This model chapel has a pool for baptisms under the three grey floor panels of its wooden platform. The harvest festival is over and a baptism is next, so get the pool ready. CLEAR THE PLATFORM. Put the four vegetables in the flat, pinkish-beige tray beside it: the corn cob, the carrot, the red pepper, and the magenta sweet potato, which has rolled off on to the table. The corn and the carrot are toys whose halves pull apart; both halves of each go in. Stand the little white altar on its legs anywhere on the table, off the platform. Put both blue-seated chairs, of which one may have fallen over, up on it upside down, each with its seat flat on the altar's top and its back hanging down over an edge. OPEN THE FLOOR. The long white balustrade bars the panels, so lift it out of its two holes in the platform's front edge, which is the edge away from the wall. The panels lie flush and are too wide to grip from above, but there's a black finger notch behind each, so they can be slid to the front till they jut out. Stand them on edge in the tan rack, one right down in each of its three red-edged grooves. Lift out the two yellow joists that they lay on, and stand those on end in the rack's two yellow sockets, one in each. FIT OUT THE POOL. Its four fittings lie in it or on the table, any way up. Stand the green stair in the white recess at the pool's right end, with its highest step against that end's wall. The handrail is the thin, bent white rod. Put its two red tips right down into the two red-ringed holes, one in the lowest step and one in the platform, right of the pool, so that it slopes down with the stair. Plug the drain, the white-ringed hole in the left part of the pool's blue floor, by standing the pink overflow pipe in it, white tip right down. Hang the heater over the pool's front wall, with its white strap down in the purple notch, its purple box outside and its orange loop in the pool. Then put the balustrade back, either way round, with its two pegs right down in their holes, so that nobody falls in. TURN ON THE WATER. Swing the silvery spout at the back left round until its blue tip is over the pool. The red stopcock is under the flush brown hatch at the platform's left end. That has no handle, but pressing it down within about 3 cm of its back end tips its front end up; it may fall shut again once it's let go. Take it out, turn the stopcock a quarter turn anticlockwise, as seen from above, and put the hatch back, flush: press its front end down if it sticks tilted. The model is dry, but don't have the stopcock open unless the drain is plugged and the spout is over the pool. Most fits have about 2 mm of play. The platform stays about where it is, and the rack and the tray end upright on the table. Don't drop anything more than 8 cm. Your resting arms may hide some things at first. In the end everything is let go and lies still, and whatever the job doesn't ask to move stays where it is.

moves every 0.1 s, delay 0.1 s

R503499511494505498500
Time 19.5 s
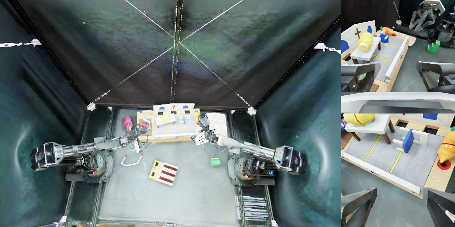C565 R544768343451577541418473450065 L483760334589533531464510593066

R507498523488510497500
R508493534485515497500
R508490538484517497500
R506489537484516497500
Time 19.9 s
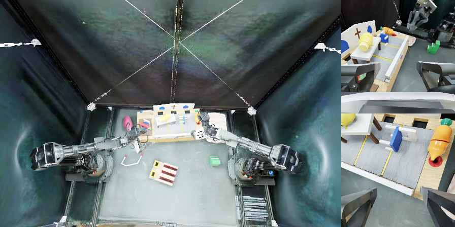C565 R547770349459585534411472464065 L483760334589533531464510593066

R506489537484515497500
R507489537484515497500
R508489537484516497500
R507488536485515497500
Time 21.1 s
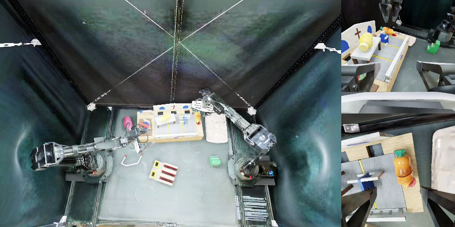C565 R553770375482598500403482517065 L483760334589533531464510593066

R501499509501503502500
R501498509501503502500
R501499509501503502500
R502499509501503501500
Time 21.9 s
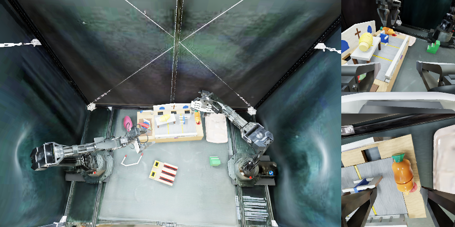C565 R553775377482598498404483520065 L483760334589533531464510593066

R502491506
R502491506
R502491506
R502491506
R502492506
R501493504
R500494503
R499494501
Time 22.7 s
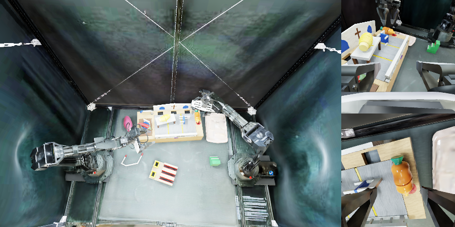C565 R553774378482598498404483521065 L483760334589533531464510593066

R500494502
R500494502
R499494501
R499495501
R500495501
R499495501
R500495501
R499495501
R500495501
R501500497501492501500
R503506493501484501500
R501520492500485501500
R500532494500490500500
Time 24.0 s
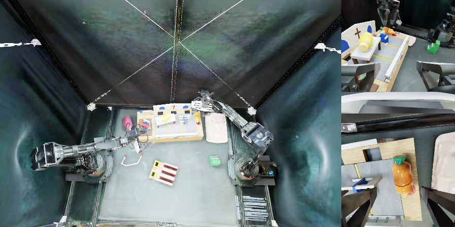C565 R553776377481598497402482510065 L483760334589533531464511593066

R500525496500495500500
R501517496
R500508495
R500506495498499499460
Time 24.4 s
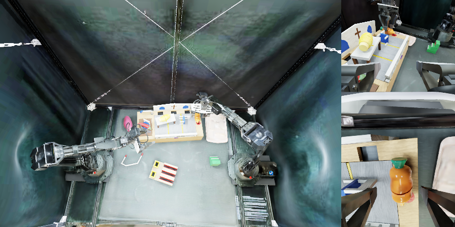C565 R553781377481598498402481505065 L483760334589533531464511593066

R500505495498499499460
R500504495499499499460
R500504495499499500467
R500504496499499500469
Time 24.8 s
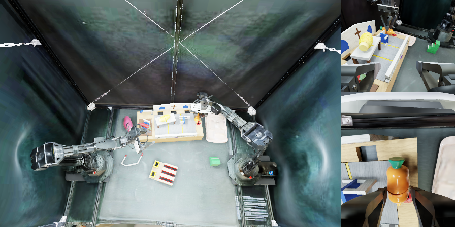C565 R553782377481598497402481505033 L483760334589533531464511593066

R500504495499499499469
R500504495499499500469
R500486495
R500467495
R506466495499506500490
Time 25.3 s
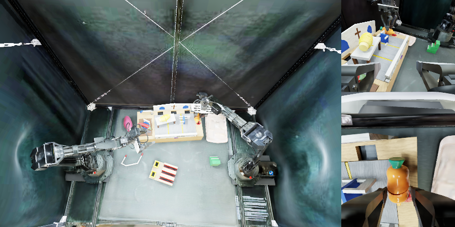C565 R553780376482598496402482505033 L483760334589533531464511593066

R511474497501514501490
R516490496501519501490
R520501495501521501490
R521507494501521500490
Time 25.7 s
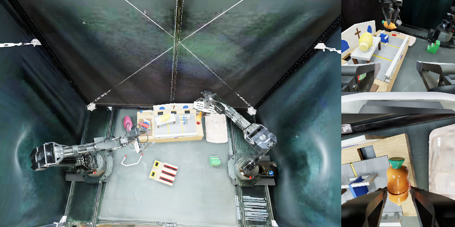C565 R557774376481598499404482522032 L483760334589533531464511593066

R522509494501521500490
R522510494501521500490
R522511494500521500490
R522511494500521500490
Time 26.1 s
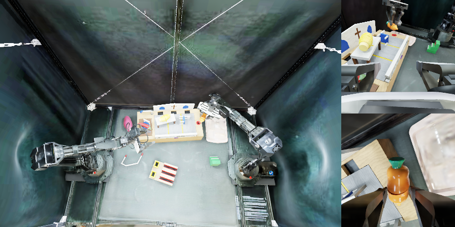C565 R564778374482598505414482547032 L483760334589533531464511593066

R522512493500521500490
R522512493500521500490
R522512493500521500490
R523513493500520500490
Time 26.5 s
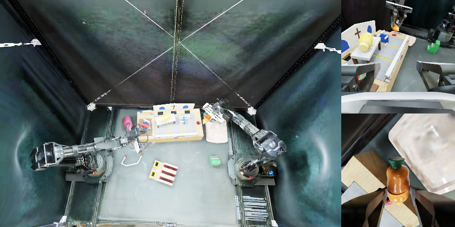C565 R571781373484598509430482569032 L483760334589533531464511593066

R522513493500520500490
R523513493500521499490
R523514493500521499490
R523514492500521499490
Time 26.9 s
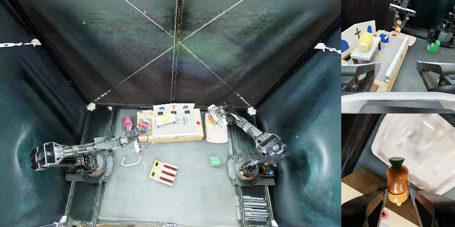C565 R579785371487598514451481585032 L483760334589533531464511593066

R523514493499521499490
R522514492499521500490
R523515492499521499490
R523514492499521499490
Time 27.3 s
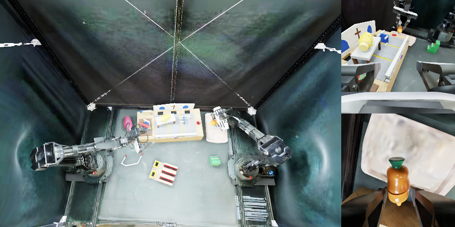C565 R586789369491598517476481595032 L483760334589533531464511593066

R523515492499520499490
R521519492499517499490
R517521493499514499490
R513521493499510499490
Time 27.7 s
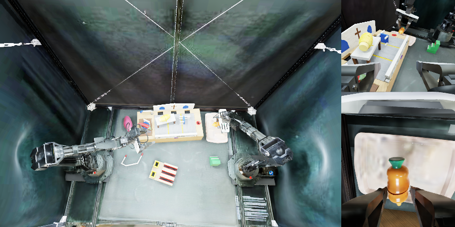C565 R592794368496598519500481598032 L483760334589533531464511593066

R509521494499505499490
R507521494498502498490
R505519494497500498490
R504518493497500498490
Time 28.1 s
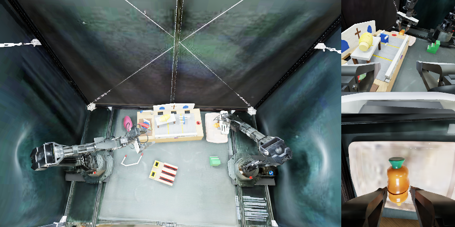C565 R594798368497598521507479598032 L483760334589533531464511593066

R504517494497500498490
R504516494
R504516493497499498490
R504513493
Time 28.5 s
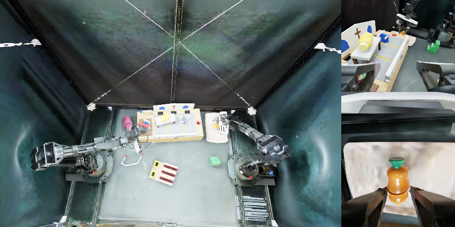C565 R594801368497598521507480598032 L483760334589533531464511593066

R504511493
R504510493
R504509493
R504507494
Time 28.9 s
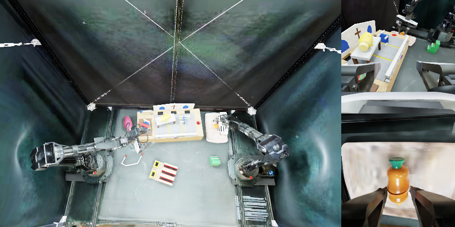C565 R594802368497598521507480598032 L483760334589533531464511593066

R504508493
R504508493
R504508493
R504508493
R504507493
R504508493
R504508493
R504508493
R504507493
R506510490
R507513488
R507512489498500499522
R506509492498500499522
R505508492497500498518
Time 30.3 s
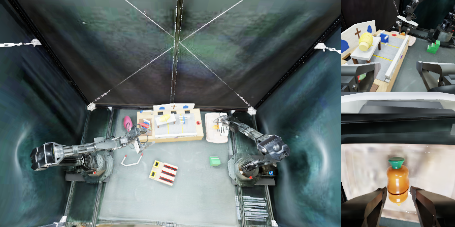C565 R595804367497598521507480598042 L483760334589533531464511593066

R504507493497500498500
R504507493
R503507493
R503507493
R503488490
R503469487
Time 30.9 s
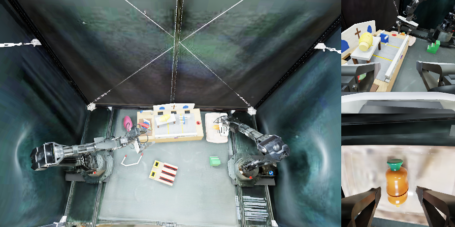C565 R595804366497598520507480598052 L483760334589533531464511593066

R494453490499497499500
R485447494500495500500
R472458496501492500500
R465470498501490500500
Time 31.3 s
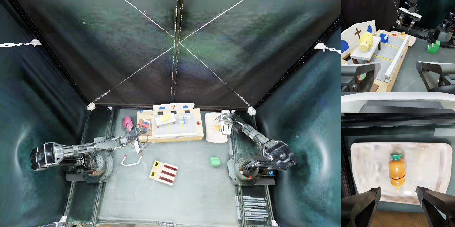C565 R593789364498598519506481598052 L483760334589533531464511593066

R460478499502489500500
R474488498501493500500
R473491498500493499500
R469491500500493499500
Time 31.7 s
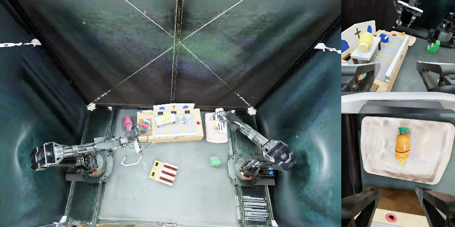C565 R582781364494597522496478597052 L483760334589533531464511593066

R460488500501490500500
R472494498500492499500
R472493499501492499500
R468491500501492499500
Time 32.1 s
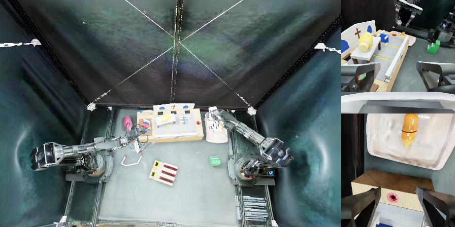C565 R572777365492597523489476596052 L483760334589533531464511593066

R460488499501490499500
R472493498500492499500
R472494499501492499500
R468491500502491499500
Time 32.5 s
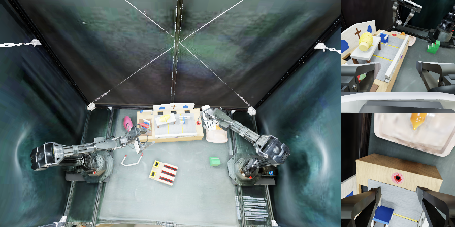C565 R561773365489597524481475595052 L483760334589533531464511593066

R460489498502489499500
R471493497501492499500
R472493499501492499500
R468490500501491499500
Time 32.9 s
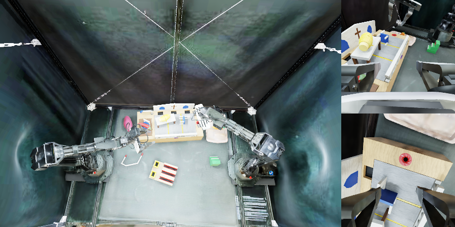C565 R550769366487596525473473592052 L483760334589533531464511593066

R461488499502489499500
R471492497501492499500
R471492497501492499500
R467489499502491499500
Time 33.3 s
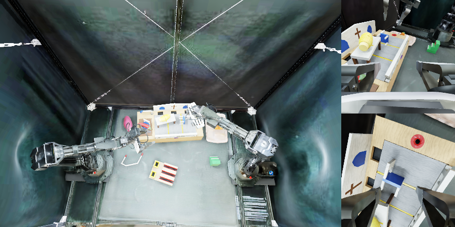C565 R539765366484596525465471589052 L483760334589533531464511593066

R461487499502489500500
R471492497501491499500
R471491497501492500500
R467489498502491500500
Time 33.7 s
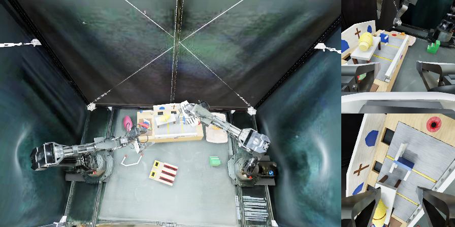C565 R529761367481595525457469585052 L483760334589533531464511593066

R460486498502489500500
R471491496501492500500
R472491496501492500500
R470489497502492500500
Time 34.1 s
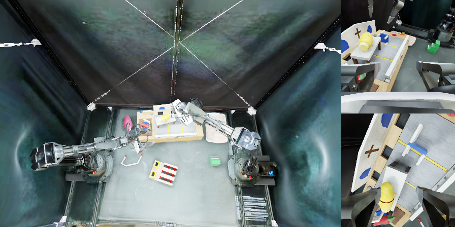C565 R518758368479595525450468581052 L483760334589533531464511593066

R469489497502492500500
R472490495502492500500
R481493496501494500500
R487500497501495500500
